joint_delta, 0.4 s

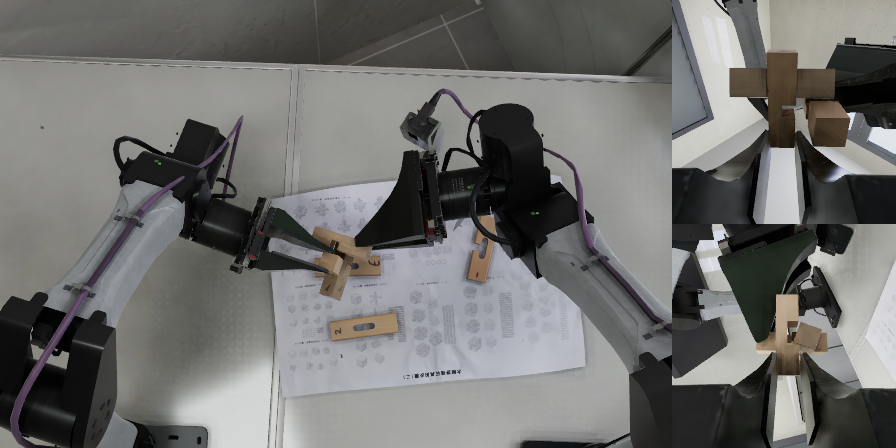R joints 25 105 63 6 -69 61, 276 10 181, -14 97 -21, -5 -22 -97, 19. L joints -15 106 67 -61 78 -79, 246 65 194, -29 -94 -20, 96 -29 0, 19. Camera 146 42 1028, 17 1 -99, 4 -100 0

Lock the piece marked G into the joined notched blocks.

R499510503493492491481 L500500500500495500481
